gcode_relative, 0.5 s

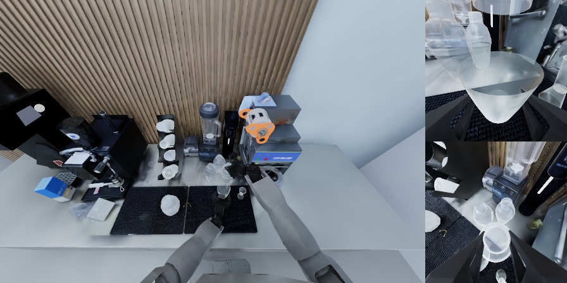R 603 -37 260, 62 50 -61, 63 -78 -1, 44. L 519 -9 56, 95 -26 -18, -27 -96 1, 78. Base. Camera 158 61 957, 69 0 -73, 0 -100 0

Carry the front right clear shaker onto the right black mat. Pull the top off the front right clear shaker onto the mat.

T1 G91 G1 X-8.6 Y3.0 Z-1.2 A0.1 B0.0 C0.0 S37.1
T2 G91 G1 X-5.3 Y5.2 Z-11.3 A0.3 B-0.1 C0.3 S70.9
